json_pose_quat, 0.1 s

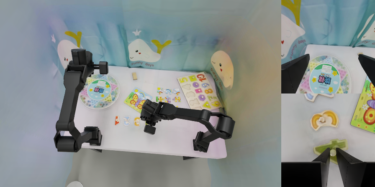R 131 -2 44, 7 33 -94, 98 -22 0, 8. L 351 316 299, 78 3 -62, 2 -100 -1, 86. Camera -149 42 953, 46 1 -89, 5 -100 1
{"right": {"position": [0.131, -0.002, 0.044], "rotation": [0.108, -0.768, -0.617, -0.134], "gripper": 0.008}, "left": {"position": [0.351, 0.316, 0.299], "rotation": [0.010, -0.900, -0.008, -0.436], "gripper": 0.086}}

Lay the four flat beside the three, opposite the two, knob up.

{"right": {"position": [0.131, -0.002, 0.039], "rotation": [0.107, -0.769, -0.616, -0.134], "gripper": 0.000}}
